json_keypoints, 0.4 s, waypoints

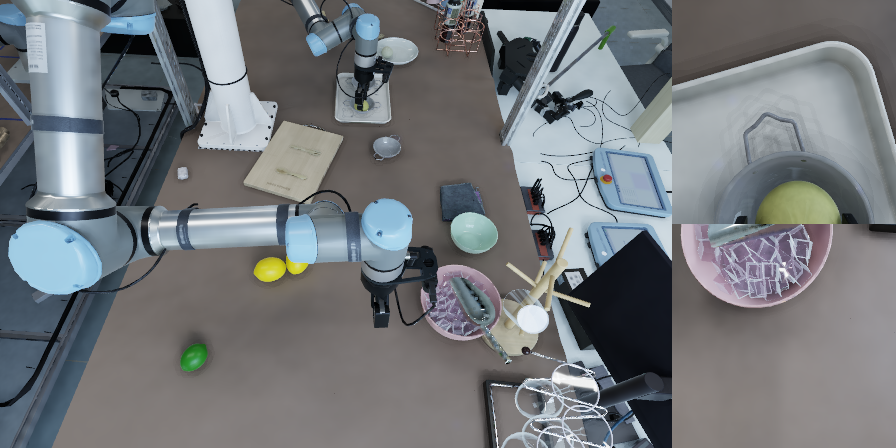R 489 -784 221, 4 2 -100, 7 -100 -2, 88. L 451 112 39, 0 0 -100, -24 -97 0, 62. Camera 413 -1129 1003, -3 57 -82, 100 6 1
{"right": {"points": [483.9, -786.4, 341.1, 485.0, -730.3, 222.1, 492.4, -837.6, 220.2]}, "left": {"points": [451.0, 111.9, 159.3, 441.4, 72.2, 39.3, 460.8, 151.8, 39.3]}}

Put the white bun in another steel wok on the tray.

{"left": {"points": [470.1, 189.5, 216.9, 460.4, 149.6, 96.9, 479.9, 229.2, 96.8]}}
